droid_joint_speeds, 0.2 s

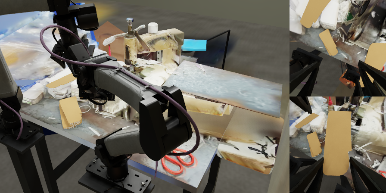R joints 71 39 39 -53 32 35, 146 -80 189, 67 31 -68, 42 -91 -1, 56. L joints -47 85 88 -89 -11 -75, 196 65 232, 19 7 -98, 46 -89 2, 89. Camera -453 -579 677, 73 41 -55, 49 -87 0

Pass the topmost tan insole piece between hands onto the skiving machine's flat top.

[-0.55, -0.13, -0.05, -0.11, 0.02, -0.02, 0.42, -0.07, -0.25, -0.16, 0.00, -0.23, 0.12, 0.00]
